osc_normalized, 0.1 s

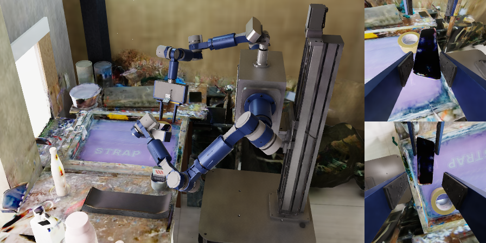R 402 -51 313, 8 34 -94, 97 -23 0, 59. L 420 22 267, -15 -79 -60, -98 19 0, 44. Camera 110 1492 1367, 12 -82 -56, -99 -14 0

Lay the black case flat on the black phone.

[-0.001, 0.012, -0.034, -0.003, 0.004, -0.004, -0.23, 0.000, 0.000, 0.000, 0.000, 0.000, 0.000, 0.49]
